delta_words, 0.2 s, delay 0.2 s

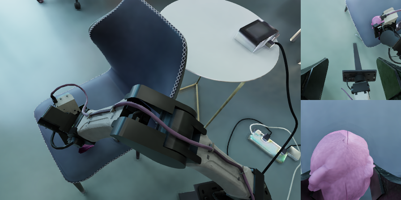R -214 659 230, -37 80 47, 81 3 58, 63. L -378 263 182, -8 89 45, 98 -1 18, 87. Camera 1162, 7 87 49, 100 -8 0

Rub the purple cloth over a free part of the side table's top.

R left 13 down 25 away 30 ccw 1 tipright 1 close 3 L right 0
